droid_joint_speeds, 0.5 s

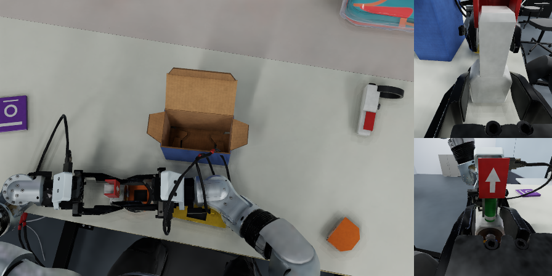R joints -54 -16 83 29 55 -33 47, 176 150 78, -29 96 1, 96 29 -1, 29. L joints -20 79 -83 20 -73 -71 -54, 174 163 42, 28 -94 -19, -96 -29 1, 42. Camera 115 -26 899, 24 7 -97, 28 -96 0

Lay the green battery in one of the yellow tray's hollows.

[-0.01, 0.00, 0.00, 0.00, -0.01, 0.00, -0.01, 0.83, 0.00, 0.00, 0.00, 0.00, 0.00, 0.00, 0.00, 0.65]
